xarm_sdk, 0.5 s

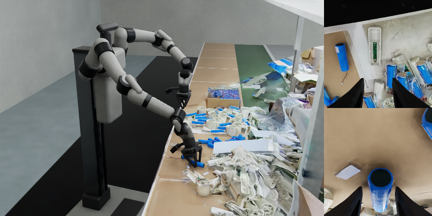R 579 -239 16, 36 -5 -93, 15 99 0, 41. L 381 190 139, 1 1 -100, -1 100 1, 36. Camera 926 -1647 823, -33 88 -34, 94 35 0
right.set_servo_cartesian([578.6, -238.5, 16.0, -180.0, 21.5, 171.7])
right.set_gripper_position(389)
left.set_servo_cartesian([380.8, 189.8, 138.6, 179.7, 0.4, -179.2])
left.set_gripper_position(342)

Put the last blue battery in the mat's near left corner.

right.set_servo_cartesian([578.6, -238.6, 16.0, -179.9, 21.6, 171.7])
right.set_gripper_position(401)
left.set_servo_cartesian([378.2, 188.6, 141.0, 179.8, 0.0, -179.5])
left.set_gripper_position(355)
